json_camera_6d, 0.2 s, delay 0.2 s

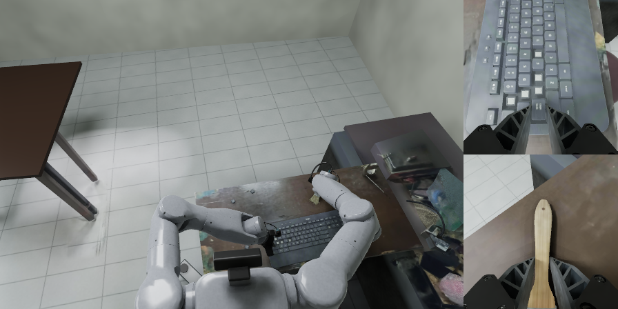R 460 163 1397, 27 16 95, 85 42 -31, 16. L 179 395 1218, 43 44 79, 20 80 -56, 16. Camera 1266, -3 -57 -82
{"right": {"position": [0.460, 0.163, 1.397], "rotation": [0.449, -0.893, 0.024, 0.853, 0.420, -0.311], "gripper": 0.016}, "left": {"position": [0.179, 0.395, 1.218], "rotation": [0.877, -0.404, -0.260, 0.205, 0.804, -0.559], "gripper": 0.016}}

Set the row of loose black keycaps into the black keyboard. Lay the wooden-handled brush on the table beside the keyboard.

{"right": {"position": [0.460, 0.163, 1.397], "rotation": [0.449, -0.893, 0.032, 0.853, 0.418, -0.314], "gripper": 0.032}, "left": {"position": [0.179, 0.395, 1.218], "rotation": [0.873, -0.409, -0.265, 0.204, 0.801, -0.563], "gripper": 0.031}}
